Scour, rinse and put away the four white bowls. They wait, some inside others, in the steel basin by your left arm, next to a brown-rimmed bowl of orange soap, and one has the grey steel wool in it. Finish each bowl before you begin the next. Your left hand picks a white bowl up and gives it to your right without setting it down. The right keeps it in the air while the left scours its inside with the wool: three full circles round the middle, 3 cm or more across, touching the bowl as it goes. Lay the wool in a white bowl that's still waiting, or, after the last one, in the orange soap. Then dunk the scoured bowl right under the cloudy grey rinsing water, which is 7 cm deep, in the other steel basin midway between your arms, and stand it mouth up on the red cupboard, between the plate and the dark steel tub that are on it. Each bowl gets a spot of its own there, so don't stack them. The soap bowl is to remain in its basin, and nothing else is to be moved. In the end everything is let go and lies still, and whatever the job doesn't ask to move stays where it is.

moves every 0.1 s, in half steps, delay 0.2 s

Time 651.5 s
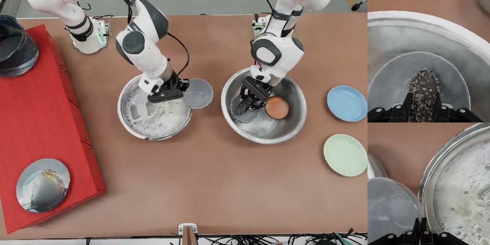C571 R495710349535594501406535497005e390605425 L569743347463587468434499575039e608601436

R346538520 L500512484
R358546523 L501500488
R393564522499502498495 L502474494502498499500
R425580520 L505450497
R457598514 L515436498510494501466
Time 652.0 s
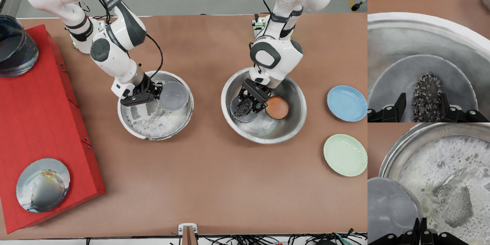C571 R468718350535594501406535497005e382600431 L569744345463587468435500576054e607601434

R483572508 L518436503512492501466
R499582502 L530430510518490503467
R511556497 L527444522515492504483
R516566496 L540450521528486503500
R517548496 L535462524524488502500
